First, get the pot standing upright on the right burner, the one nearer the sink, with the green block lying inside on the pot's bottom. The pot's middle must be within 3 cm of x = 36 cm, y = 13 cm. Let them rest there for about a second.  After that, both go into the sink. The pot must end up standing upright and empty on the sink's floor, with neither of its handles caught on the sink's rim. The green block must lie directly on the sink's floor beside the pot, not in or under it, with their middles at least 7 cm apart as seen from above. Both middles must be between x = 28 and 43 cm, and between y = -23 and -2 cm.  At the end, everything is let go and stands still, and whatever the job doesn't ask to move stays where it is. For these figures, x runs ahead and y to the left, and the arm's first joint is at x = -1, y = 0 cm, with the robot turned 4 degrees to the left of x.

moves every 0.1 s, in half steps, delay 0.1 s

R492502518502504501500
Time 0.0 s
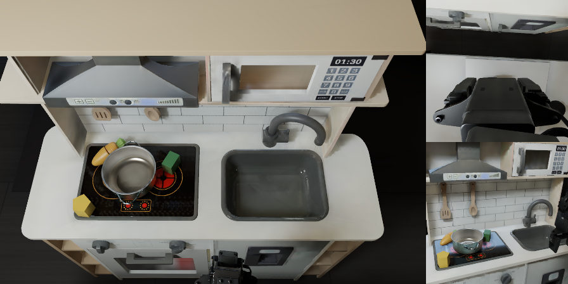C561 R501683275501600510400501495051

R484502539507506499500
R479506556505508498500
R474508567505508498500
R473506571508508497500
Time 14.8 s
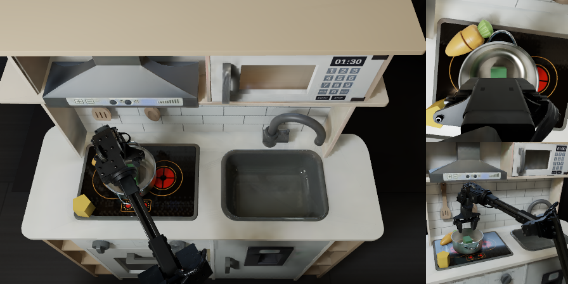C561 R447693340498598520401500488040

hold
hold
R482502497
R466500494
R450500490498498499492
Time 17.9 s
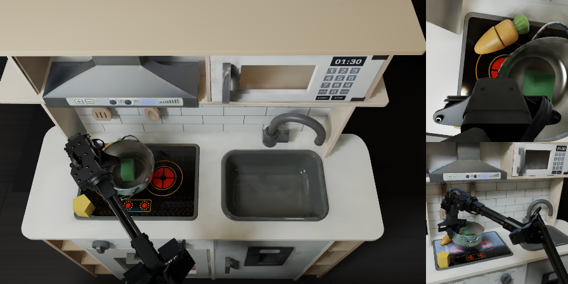C561 R434697338497598518401499486007

R519500506500512500494
R537498511500522500494
R554502516500532500494
R568500520501538498494
R579492524503540499494
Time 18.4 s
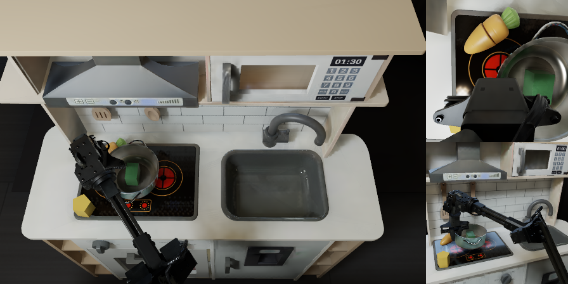C561 R438699338501599515400501499007

R577488523504540500494
R564508518504534500494
R554522516504528502494
R536530508502516501494
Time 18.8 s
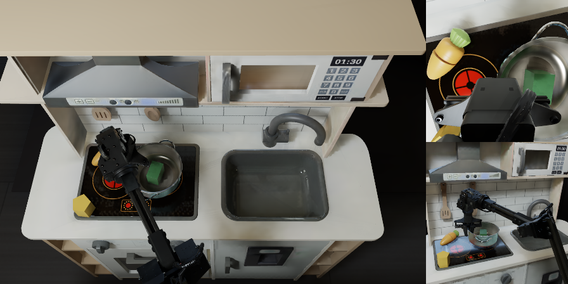C561 R451700342505599515403501523007

R519530506503508499494
R508516501503504499526
R506500500504502500526
R504500500502502501519
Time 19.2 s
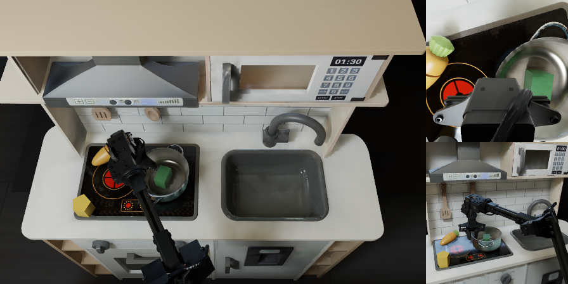C561 R454705343506599516404501528020

R504500500
R504500502
R504500500
hold
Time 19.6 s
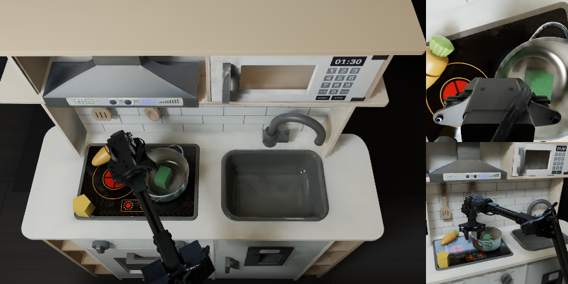C561 R454704343506599516404501528031

R502478501
R501454503
R502440501
R501442503
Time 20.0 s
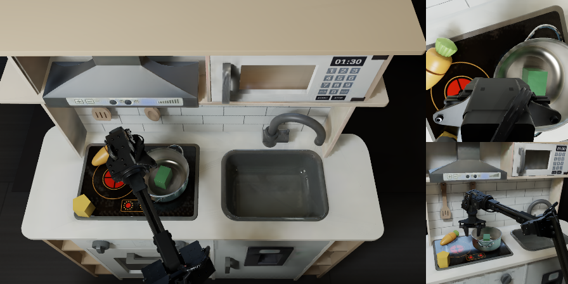C561 R454699343505598517404500530031

R501468503
R501494503
R502510501
R502508501
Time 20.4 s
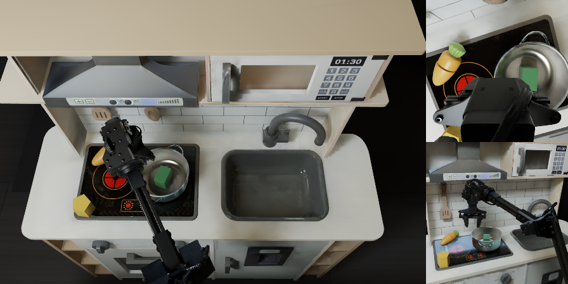C561 R454691343504598520405498530031

R502508501
R502508501
R502504501
R500504500
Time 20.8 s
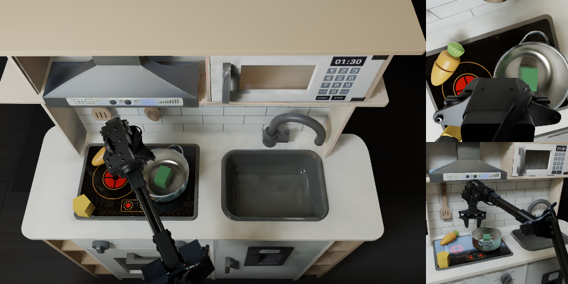C561 R454692343505598519405499530031

hold
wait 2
R516498494500502500507
R536498487500504500507
R554498479500506500513
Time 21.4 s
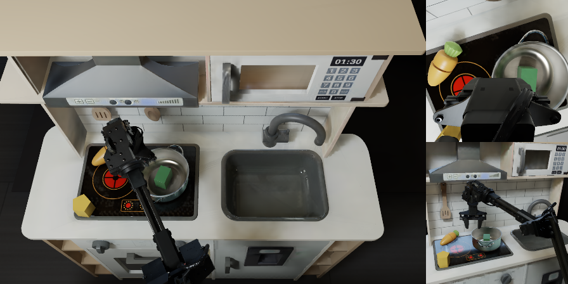C561 R456693342506599516405501530035

R563490479504508502510
R550510480506506502509
R537534485506504502500
R517544490
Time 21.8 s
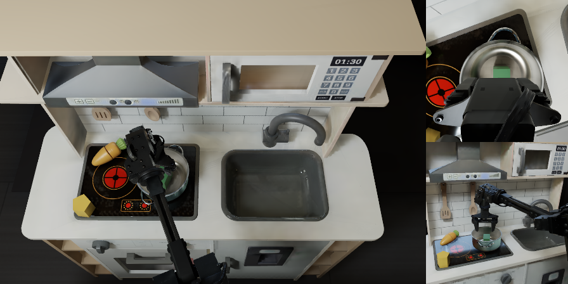C561 R466697339507599516406501534049

R507544494
R501538498
R501534498
R501518498502502501465
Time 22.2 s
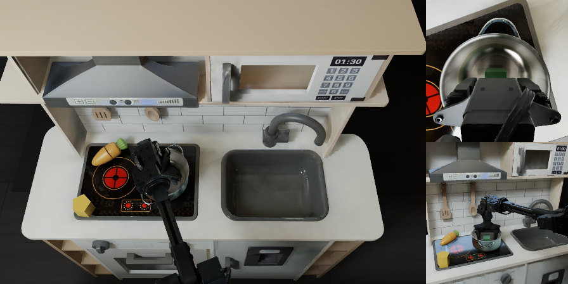C561 R467706338507599516406501533050

R501506498500502500465
R500498500502502501477
R500498500502502501490
R500498500502502501490
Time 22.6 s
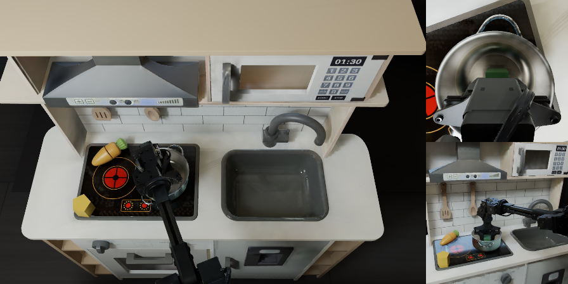C561 R467707338507599516406501533025

R500498500502502501490
R500480500
R500462500
R500432500
R502404501
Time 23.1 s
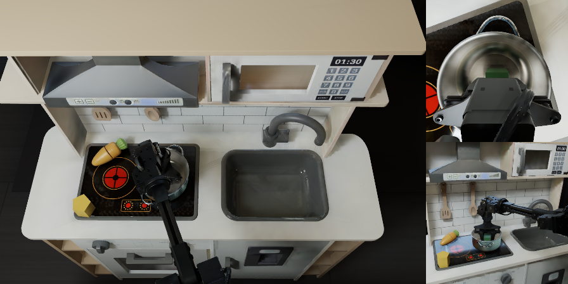C561 R467704338507599515406502534025

R499414502
R497436501
R500468500
R498490499
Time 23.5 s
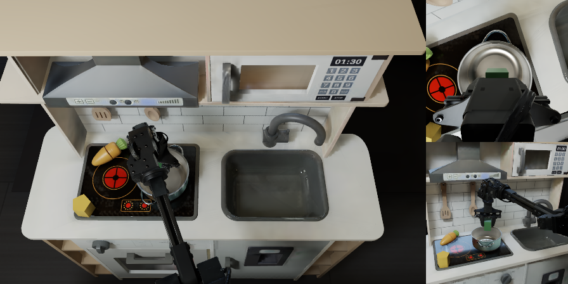C561 R467689338506598517407500535025

R499498497
R498498499
hold
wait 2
R519498497500496500490
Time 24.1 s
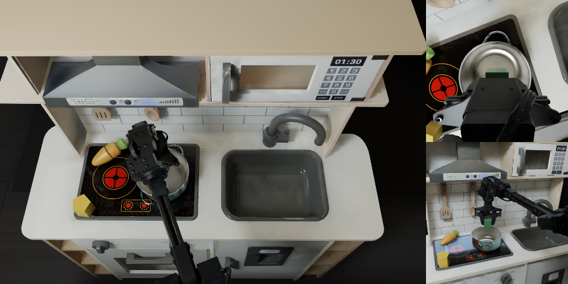C561 R467688338506598518406500535025

R540498493500494500490
R560500492499494502490
R572496489501494503490
R574494488503494503490
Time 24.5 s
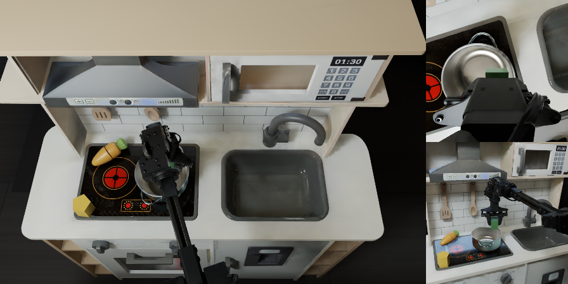C561 R476689337508598515404503529025

R574496488503494503490
R573498487503494503490
R572502489503494503490
R571508486501496503490
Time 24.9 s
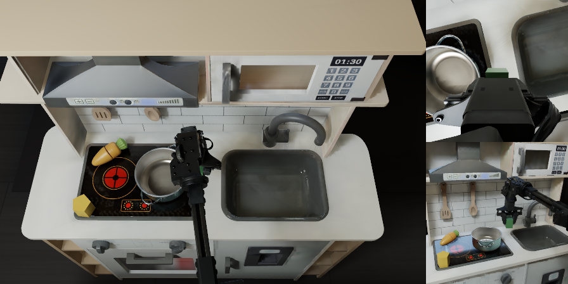C561 R490689335506599516403502522025

R571514486501496503490
R566520487503494503490
R566522488503496503490
R564528486501496503490
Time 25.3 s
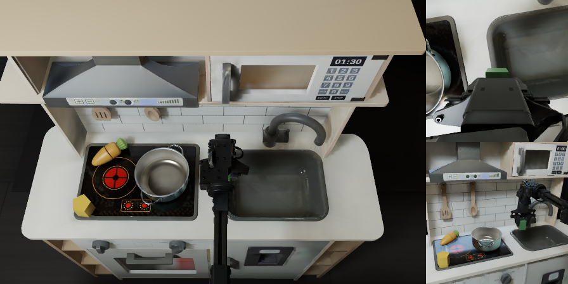C561 R503692333504599516401502516025

R564532488501496503490
R555542488501498503490
R545550491503498503490
R529562493
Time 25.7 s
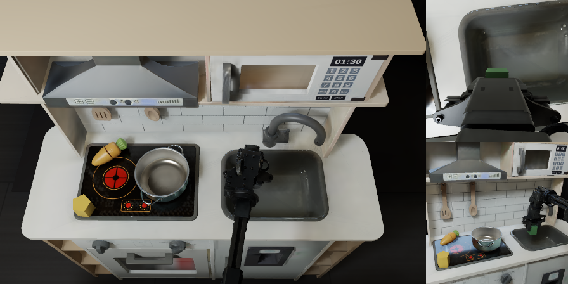C561 R514700331503599517401501511025

R518566494
R506568496
R501562498
R498550499
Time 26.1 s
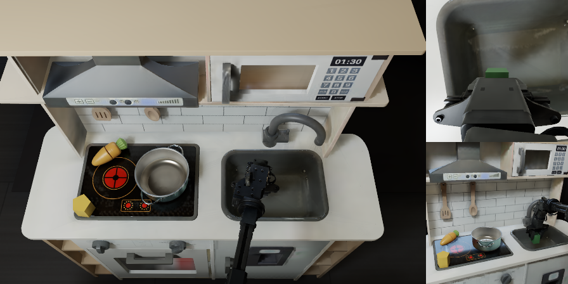C561 R518710330503598520401501510025

R496544498
R496540498
R496536498
R498530499
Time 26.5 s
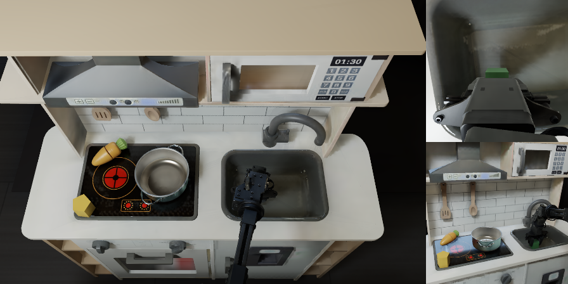C561 R518717330503598519401501510025

R498520499
R499518497
R496520498
R496524498
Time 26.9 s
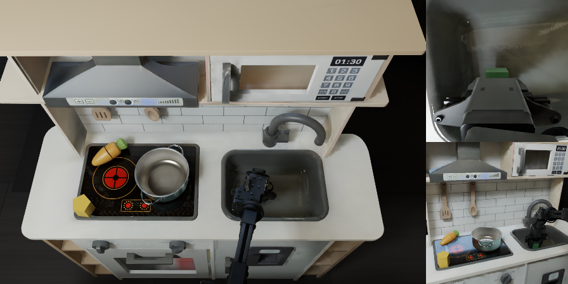C561 R518720330503598519401501510025

R496524498
R499522497
R498516499499500502517
R498510499499500502517
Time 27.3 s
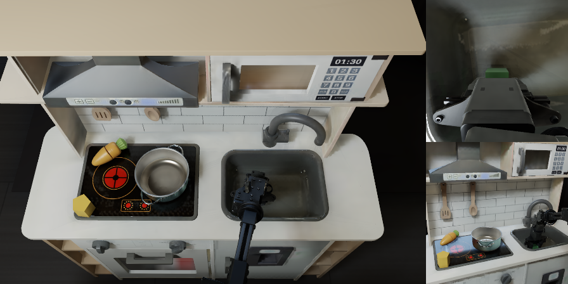C561 R518723330503598519400501510027

R496508498499502502513
R496508498
R498508499
R498508499
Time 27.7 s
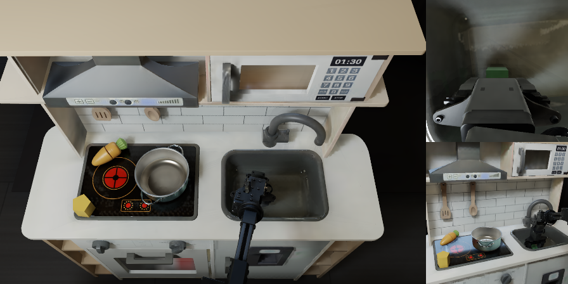C561 R518723330503598519400501510041

R498506499
hold
hold
hold
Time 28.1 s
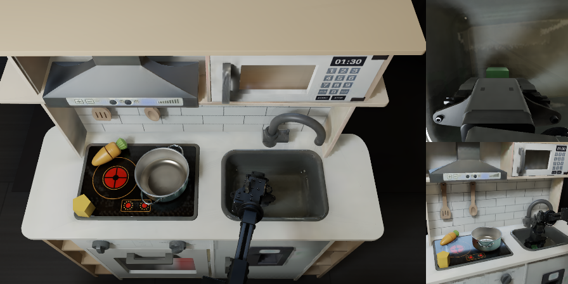C561 R518724330502598519400500510041

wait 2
R501476498
R500452500
R490418502
R484390506504496500500
R470394509507494499500
R460416507507494499500
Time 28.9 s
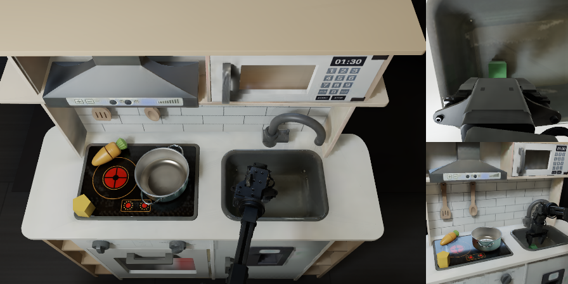C561 R517712329501599515401500510041

R445436507504492500500
R439442507503490499500
R436446508503490499500
R434450507503488497500
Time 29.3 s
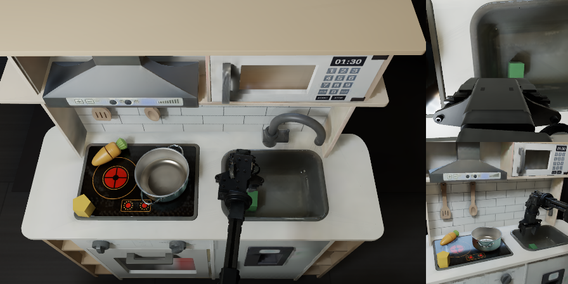C561 R507702331500599516400498506041

R430458506503488497500
R429462505503490497500
R429470505503490497500
R428476507503490497500
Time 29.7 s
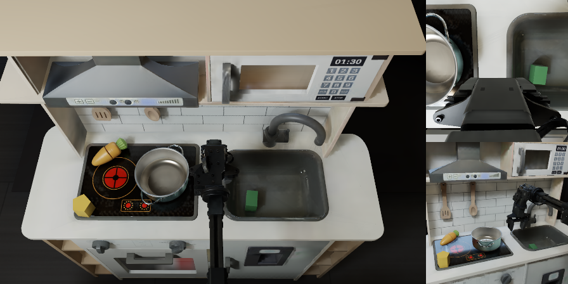C561 R494695332498598518400498501041

R426484506502490496500
R426492506499490497500
R426500506499490497500
R426500506500490496500
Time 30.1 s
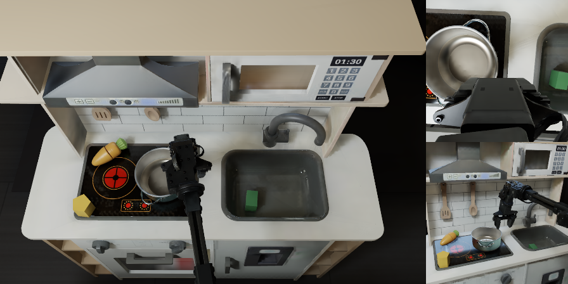C561 R480692334496598519400497495041

R426498506500490496500
R429498505500492496500
R454500502500494496500
R461500501500494496500
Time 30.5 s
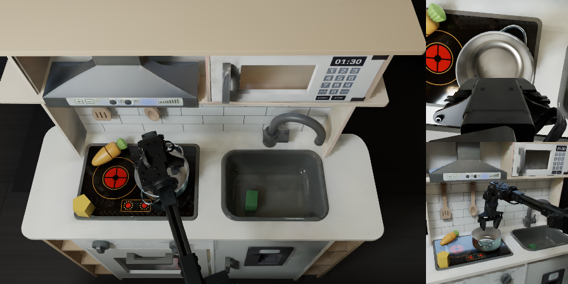C561 R467692335496598519400498490041

R464496504
R462496503501496498500
R469498502
R476498501
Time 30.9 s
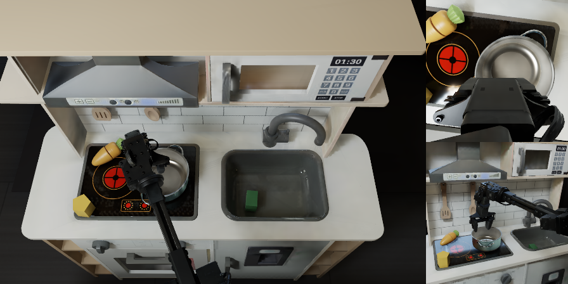C561 R460692336496598518401498488041

R480496500502498496500
R482496501
R485496500
R485496500502498496500
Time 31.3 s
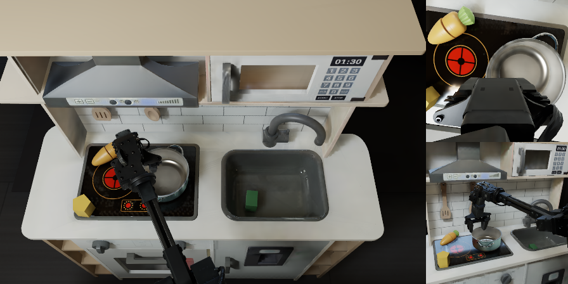C561 R456692336495598518401498487041

R485496500
R487494501
R494496500
R498496499
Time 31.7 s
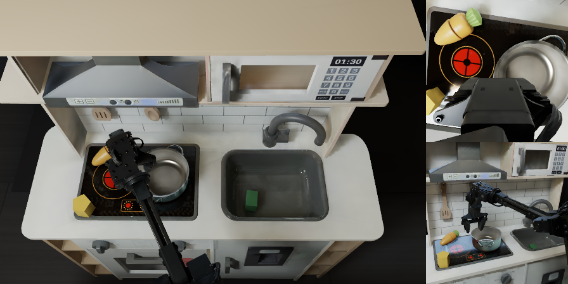C561 R453692337495598518401498486041

R502496501
R502496501
R502494501
R502494501
R501496498
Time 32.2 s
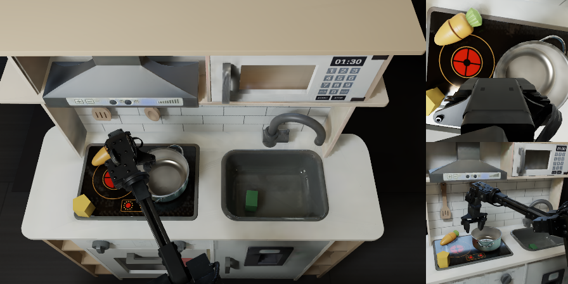C561 R453692337496598518401499486041

hold
hold
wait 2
R498516499
R498538499
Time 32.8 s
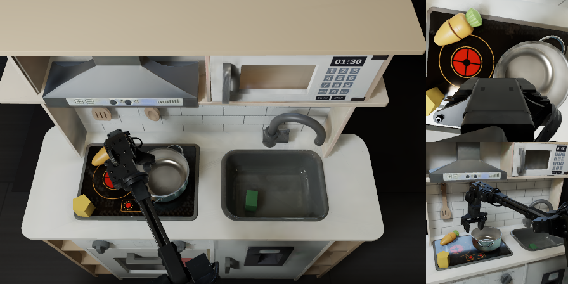C561 R453692337497598518401499486041

R497548497
R499548497
R498542499
R500538500
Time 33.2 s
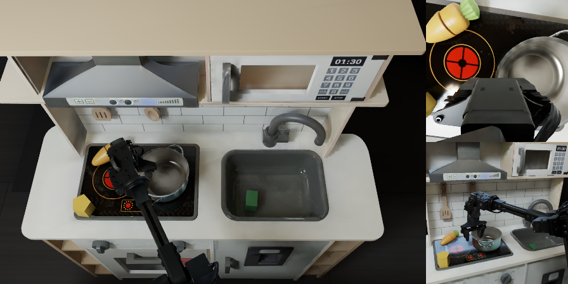C561 R453701336498598517401500486041

R501522498502500501460
R501508498500500500460
R500502500499500502472
R500502500500500500492
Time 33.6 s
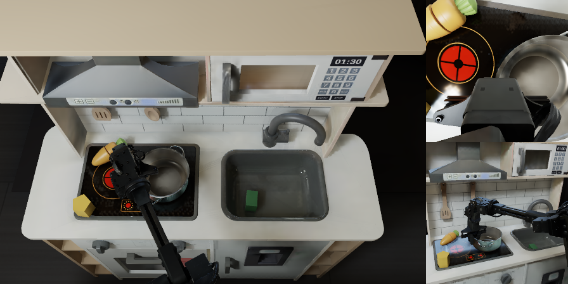C561 R453705336498598517401500486008

R500498500501498503493
R500498500501498503493
R500482500
R500468500
R501458503
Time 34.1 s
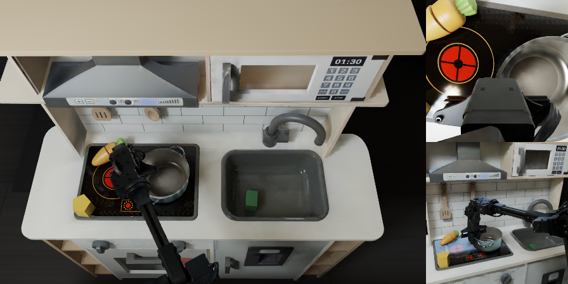C561 R453704336498598517401501486008

R498452504
R499470502
R499486502
R500494500
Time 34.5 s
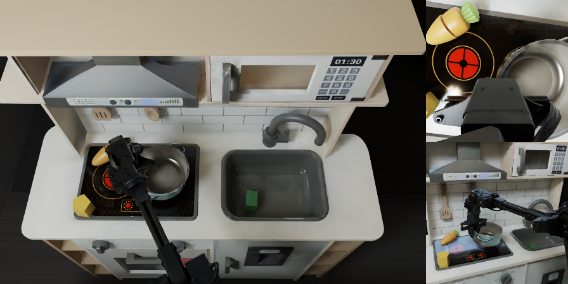C561 R453698336498598518401500487007

R500494500
R500494500
R500494500
hold
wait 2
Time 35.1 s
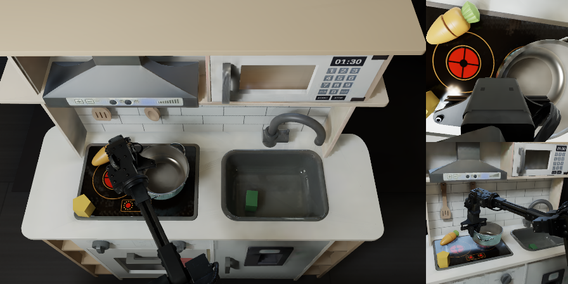C561 R453698336498598518401500486007

hold
R523502501500504500494
R542502503
R564498503500508500494
R578494505502512501494
R583492504503512503494
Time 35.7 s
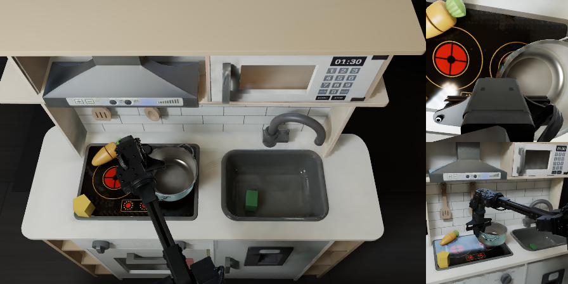C561 R460698336500599516401502487007

R579492503503512503494
R579494503504512502494
R578494505504510502494
R581494503501512503494
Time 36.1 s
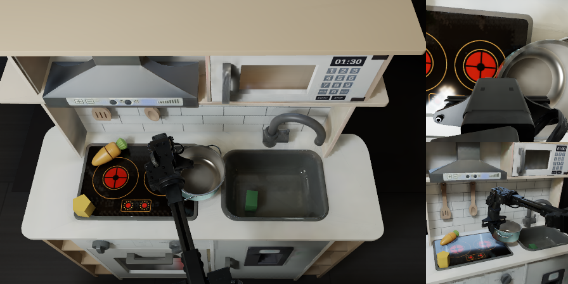C561 R475698337501599516400502493007

R581496503501512503494
R579496503504512502494
R579498503504512502494
R579496503504512502494
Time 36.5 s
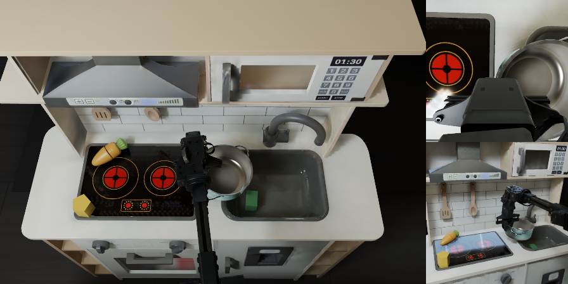C561 R489698338501599516400501499007

R582496502502512501494
R579498503502512501494
R579498503502512501494
R578500500501512503494
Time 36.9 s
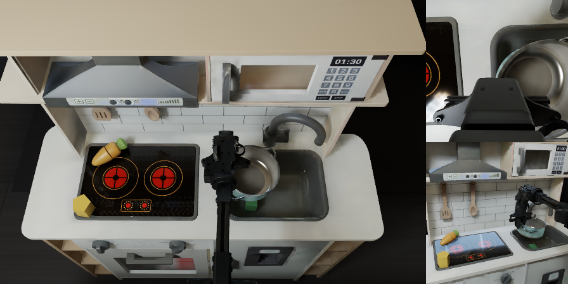C561 R504698338502599516400501504007

R581500503501512503494
R578508505502512501494
R576520504500512500494
R556544502499510502494
